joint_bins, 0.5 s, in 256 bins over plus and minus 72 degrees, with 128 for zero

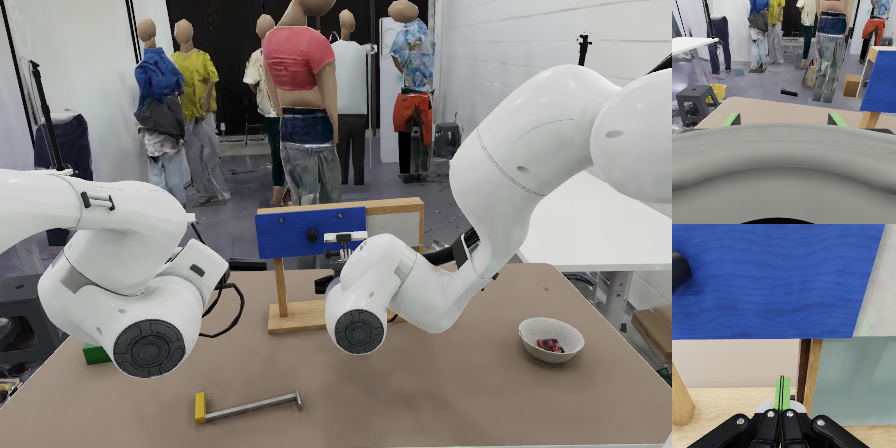R joints 17 13 28 -128 -122 129 142, 567 -30 126, 96 6 -26, 6 -100 0, 0. L joints -2 -44 -33 -164 98 149 -134, 435 251 232, 96 22 -20, 22 -97 -1, 88. Camera -268 -27 581, 93 1 -37, -1 -100 -4

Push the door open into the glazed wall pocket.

129 125 129 125 129 127 129 0 130 127 127 128 128 129 128 255
